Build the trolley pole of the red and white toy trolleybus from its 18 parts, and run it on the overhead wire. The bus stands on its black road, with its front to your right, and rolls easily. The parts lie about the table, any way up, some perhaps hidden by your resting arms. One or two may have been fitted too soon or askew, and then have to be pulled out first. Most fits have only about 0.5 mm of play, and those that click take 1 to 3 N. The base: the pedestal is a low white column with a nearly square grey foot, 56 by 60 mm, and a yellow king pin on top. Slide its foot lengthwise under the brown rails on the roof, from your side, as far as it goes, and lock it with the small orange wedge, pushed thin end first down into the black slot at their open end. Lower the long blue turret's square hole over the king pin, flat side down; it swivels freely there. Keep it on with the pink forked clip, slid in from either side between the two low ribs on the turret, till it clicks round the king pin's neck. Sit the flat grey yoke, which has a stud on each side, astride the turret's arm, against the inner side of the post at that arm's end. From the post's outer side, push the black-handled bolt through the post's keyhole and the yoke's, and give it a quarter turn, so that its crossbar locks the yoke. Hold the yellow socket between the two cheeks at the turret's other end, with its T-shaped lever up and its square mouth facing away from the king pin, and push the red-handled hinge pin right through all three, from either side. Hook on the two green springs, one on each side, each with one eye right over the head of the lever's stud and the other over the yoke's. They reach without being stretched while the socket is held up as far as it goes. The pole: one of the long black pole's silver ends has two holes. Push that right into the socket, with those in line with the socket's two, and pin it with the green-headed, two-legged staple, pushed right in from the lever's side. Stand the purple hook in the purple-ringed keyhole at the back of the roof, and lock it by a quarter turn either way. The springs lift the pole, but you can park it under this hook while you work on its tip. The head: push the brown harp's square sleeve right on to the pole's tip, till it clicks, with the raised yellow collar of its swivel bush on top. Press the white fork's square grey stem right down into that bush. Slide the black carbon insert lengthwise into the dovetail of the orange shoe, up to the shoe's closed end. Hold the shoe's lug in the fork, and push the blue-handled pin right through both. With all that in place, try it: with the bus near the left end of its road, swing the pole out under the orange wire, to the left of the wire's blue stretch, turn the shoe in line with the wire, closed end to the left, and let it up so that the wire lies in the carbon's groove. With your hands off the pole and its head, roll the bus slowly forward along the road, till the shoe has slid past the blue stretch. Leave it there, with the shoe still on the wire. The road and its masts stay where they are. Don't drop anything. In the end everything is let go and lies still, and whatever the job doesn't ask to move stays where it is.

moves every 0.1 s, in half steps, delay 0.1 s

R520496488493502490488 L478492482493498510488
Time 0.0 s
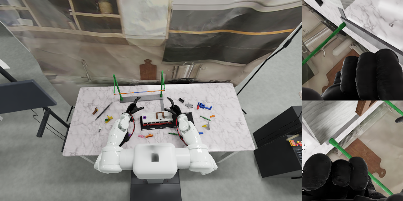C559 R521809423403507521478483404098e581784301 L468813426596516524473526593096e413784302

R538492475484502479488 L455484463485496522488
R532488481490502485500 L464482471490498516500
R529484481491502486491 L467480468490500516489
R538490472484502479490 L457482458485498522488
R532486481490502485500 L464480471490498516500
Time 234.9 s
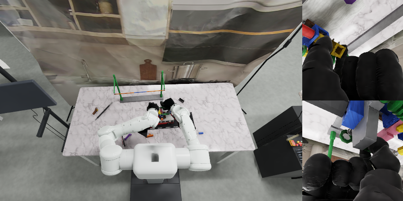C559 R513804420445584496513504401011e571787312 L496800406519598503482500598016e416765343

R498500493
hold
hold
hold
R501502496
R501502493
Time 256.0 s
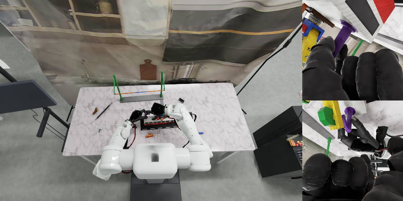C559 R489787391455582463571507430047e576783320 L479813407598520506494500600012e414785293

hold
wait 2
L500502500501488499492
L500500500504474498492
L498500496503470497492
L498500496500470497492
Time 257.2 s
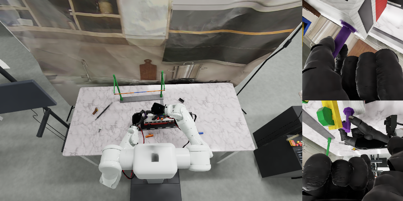C559 R489787391455582463571507430047e576783320 L479813408588519544456497590012e427787281

L500500497500470497492
L501500496499470499492
L503500497499470499492
L503500497500470497492
L503500497500470497492
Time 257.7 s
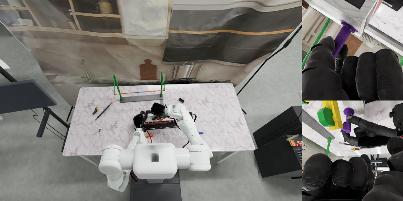C559 R489787391455582463571507430047e576783320 L478813408572519566433497574012e439788277

L503500497499484499492
L503500497
hold
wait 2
L501500499501500499519
L501500499501500499519
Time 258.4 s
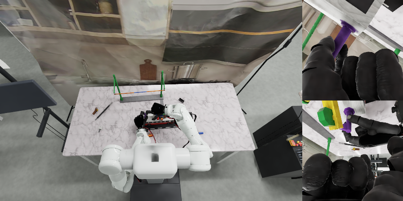C559 R489787391455582463571507430047e576783320 L478813408565518573426497567012e446788276

L501500499500500500512
hold
hold
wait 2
L500500500500516500500
L500500500500530500500
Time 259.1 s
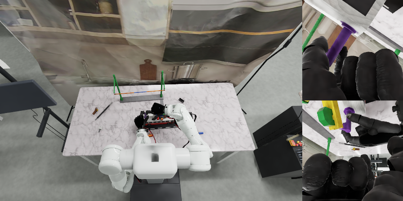C559 R489787391455582463571507430047e576783320 L479813407567518572427498569025e444788276

L493500502503536503500
L493498502503536503500
L492502503500534503500
L493500504500536503500
L494500503503536503500
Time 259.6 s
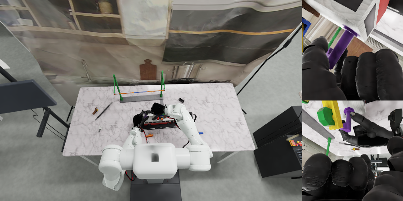C559 R489787391455582463571507430047e576783320 L480814406587518546453498588025e429787279

L492504503502534504500
L492506503500534503500
L490502504502536504500
L490504504502536504500
L492504506501536501500
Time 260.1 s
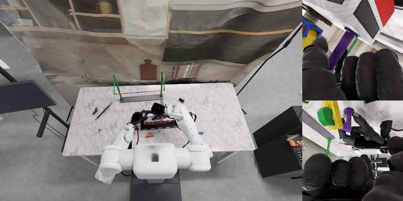C559 R489787391455582463571507430047e576783320 L480814406597518515485497599025e417786288

L494504506500520503500
L493504507
hold
hold
hold
L497500500500500500474
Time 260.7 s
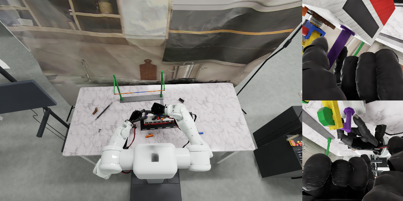C559 R489787391455582463571507430047e576783320 L479814406598519504497496600025e414785295

L500500500500500500474
L500502500500500500492
L500500500500500500492
L500500500500500500492
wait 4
L499500501499486499492
L500500503496472499492
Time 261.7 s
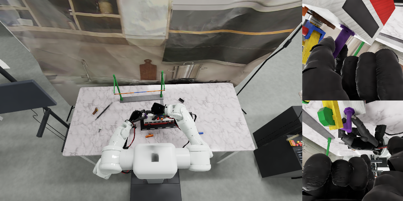C559 R489787391455582463571507430047e576783320 L479814406598519505495496600012e414785294

L499500501497466497492
L500500500499464499492
L499500499499464499492
L499500499500466497492
L499500499500466497492
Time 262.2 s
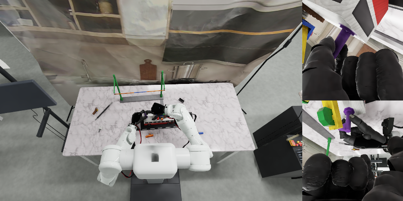C559 R489787391455582463571507430047e576783320 L479814407592519534466497594012e423787284

L500500500499466499492
L500500500499466499492
L500500500500466497492
L500500500500466497492
L500500500500466497492
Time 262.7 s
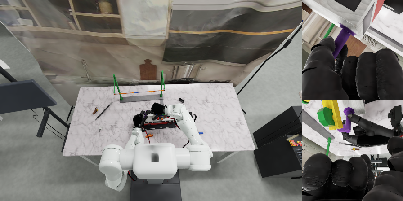C559 R489787391455582463571507430047e576783320 L479814408578519560439498579012e436788278

L500500500500466497492
L500500500500466497492
L501500499499480499492
L501500499499494499492
hold
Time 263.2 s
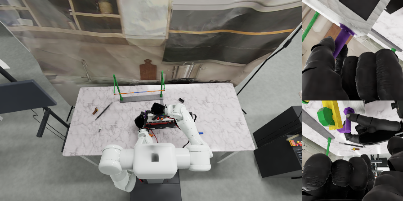C559 R489787391455582463571507430047e576783320 L478814408561518577422498562012e450788277

hold
R506502511496512504500
R512504522490526510500
R513504527489532514500
R513502527489532514500
R513502527488530513500
